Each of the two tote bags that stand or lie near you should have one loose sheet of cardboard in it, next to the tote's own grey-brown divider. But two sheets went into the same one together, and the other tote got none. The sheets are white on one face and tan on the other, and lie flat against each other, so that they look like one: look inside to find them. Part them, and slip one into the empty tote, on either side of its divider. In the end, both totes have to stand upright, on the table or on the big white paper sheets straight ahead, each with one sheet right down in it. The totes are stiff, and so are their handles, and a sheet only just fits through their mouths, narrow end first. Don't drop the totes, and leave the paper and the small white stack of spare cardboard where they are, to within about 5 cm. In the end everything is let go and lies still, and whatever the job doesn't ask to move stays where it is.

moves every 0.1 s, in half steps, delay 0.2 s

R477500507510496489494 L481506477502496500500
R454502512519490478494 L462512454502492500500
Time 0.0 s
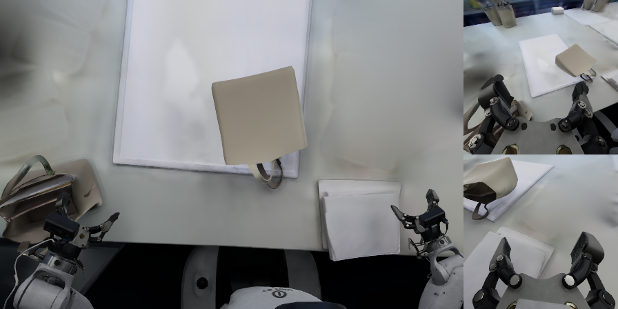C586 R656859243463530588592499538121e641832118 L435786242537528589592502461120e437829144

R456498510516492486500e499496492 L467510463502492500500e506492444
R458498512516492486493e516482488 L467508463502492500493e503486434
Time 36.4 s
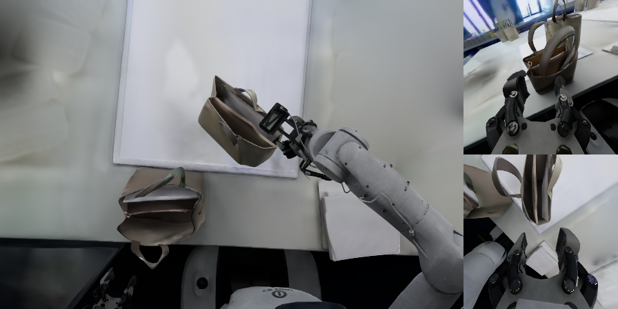C586 R552799282467590527562499578059e628743210 L445828189537509592589524462052e471786082

hold
hold
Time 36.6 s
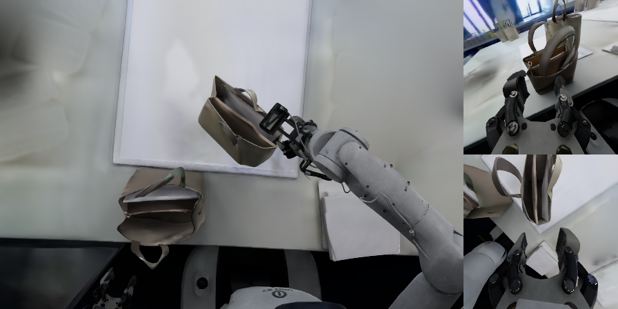C586 R552799282467590527562499578059e628743210 L445828189537509592589524462052e471786082

hold
hold
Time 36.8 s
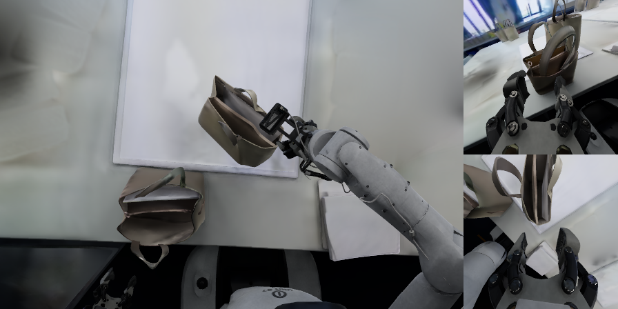C586 R552799282467590527562499578059e628743210 L445828189537509592589524462052e471786082

hold
hold
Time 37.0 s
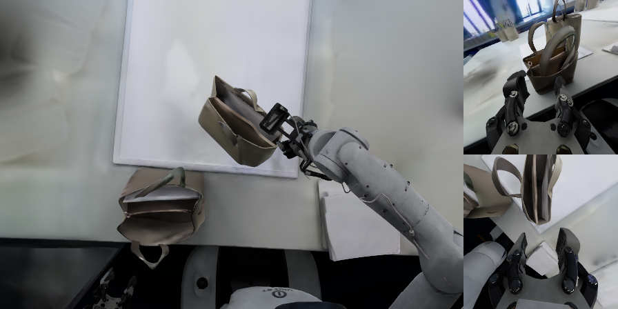C586 R552799282467590527562499578059e628743210 L445828189537509592589524462052e471786082

hold
hold
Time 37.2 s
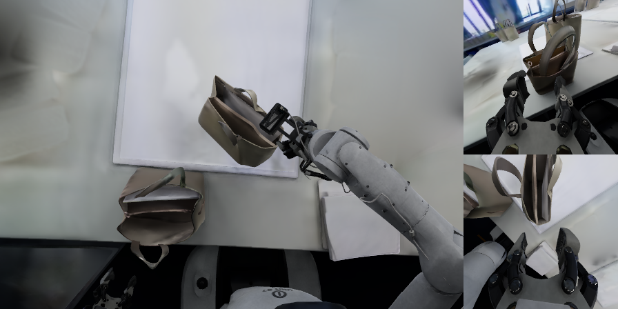C586 R552799282467590527562499578059e628743210 L445828189537509592589524462052e471786082

done
